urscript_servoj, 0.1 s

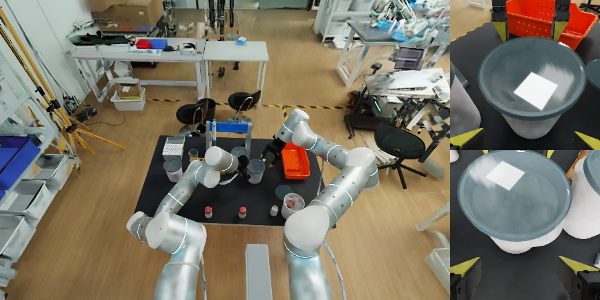R joints -99 47 -26 70 -40 16 -28, 837 -180 118, -27 44 -86, 84 54 1, 75. L joints 37 71 17 107 126 18 -70, 749 -48 121, 34 -50 -79, -84 -55 -2, 76. Camera -98 51 1269, 67 2 -75, 4 -100 0
servoj([-1.7268, 0.8211, -0.4503, 1.2174, -0.7043, 0.2820, -0.4909]) # right
rq_move(28) # right
servoj([0.6459, 1.2311, 0.3008, 1.8759, 2.1955, 0.3177, -1.2290]) # left
rq_move(26) # left

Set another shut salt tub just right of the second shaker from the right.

servoj([-1.6791, 0.7961, -0.5147, 1.2302, -0.7170, 0.3308, -0.4865]) # right
rq_move(27) # right
servoj([0.6113, 1.2243, 0.3621, 1.8083, 2.2259, 0.3722, -1.2173]) # left
rq_move(25) # left
